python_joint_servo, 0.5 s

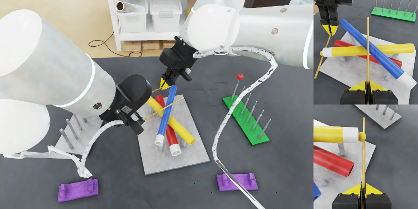R joints 17 -67 2 67 -17 29 -92, 733 -11 60, -15 47 -87, 83 54 15, 3. L joints -5 -35 1 111 56 61 9, 535 65 122, 32 -36 -88, -82 -56 -7, 4. Camera 183 23 592, 66 -1 -75, -2 -100 -1
right.servo_j([0.291, -1.176, 0.040, 1.166, -0.303, 0.507, -1.610])
right.gripper.move(0.003)
left.servo_j([-0.086, -0.611, 0.017, 1.941, 0.980, 1.066, 0.164])
left.gripper.move(0.004)

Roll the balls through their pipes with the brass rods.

right.gripper.move(0.000)
left.servo_j([-0.169, -0.638, 0.021, 2.024, 1.015, 1.091, 0.019])
left.gripper.move(0.000)
